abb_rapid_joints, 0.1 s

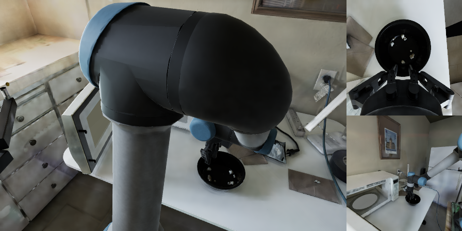R joints -189 -77 124 -137 -90 101, 477 63 83, 0 0 -100, -94 34 0, 35. Camera -129 -6 728, 75 28 -60, 35 -94 1
MoveAbsJ [-188.7,-77.0,124.3,-137.3,-89.8,101.1], vmax, fine, tool0;
g_MoveTo 34.8;

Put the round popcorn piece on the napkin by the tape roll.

g_MoveTo 20.8;
